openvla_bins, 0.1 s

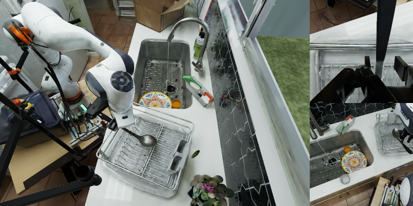R -172 97 769, -22 48 85, 39 -76 52, 44. Camera 849, -1 -57 -82

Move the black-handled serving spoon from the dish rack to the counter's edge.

128 128 129 128 128 128 128
